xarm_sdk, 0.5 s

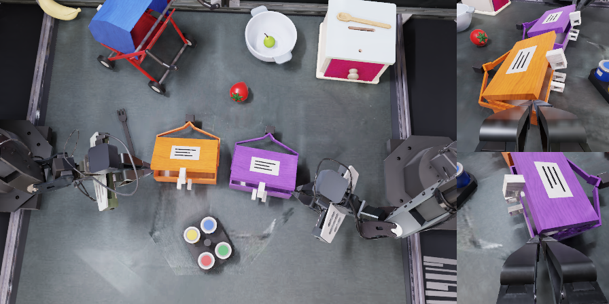R -42 -167 63, 31 74 -60, 92 -39 -1, 0. L -5 143 71, 23 -84 -48, -96 -26 -1, 0. Camera -196 -25 939, 26 0 -97, 4 -100 1
right.set_servo_cartesian([-41.5, -167.5, 63.3, -179.5, -53.0, 66.5])
right.set_gripper_position(0)
left.set_servo_cartesian([-5.5, 143.4, 71.1, -178.9, -61.1, -75.8])
left.set_gripper_position(0)

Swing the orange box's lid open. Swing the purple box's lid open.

right.set_servo_cartesian([-1.6, -165.6, 104.8, -179.6, -52.9, 66.6])
left.set_servo_cartesian([50.8, 138.5, 114.1, -180.0, -61.7, -74.7])
